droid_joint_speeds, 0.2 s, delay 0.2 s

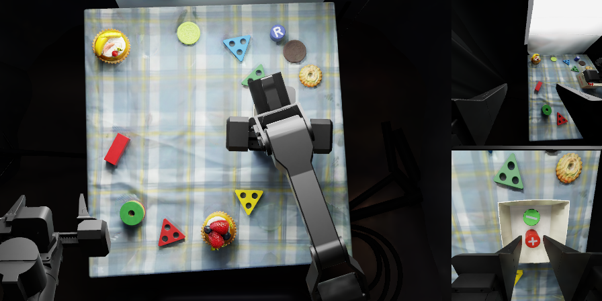R joints 18 139 124 -69 2 19, 472 -107 45, 10 -1 -99, -3 -100 1, 36. L joints 0 70 73 -44 0 0, 352 254 280, 75 2 -66, 2 -100 0, 86. Camera 377 -13 1353, 5 0 -100, 0 -100 0

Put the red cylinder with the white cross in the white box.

[0.06, -0.35, 0.00, -0.18, 0.08, 0.04, 0.57, 0.00, 0.00, 0.00, 0.00, 0.00, 0.00, 0.00]
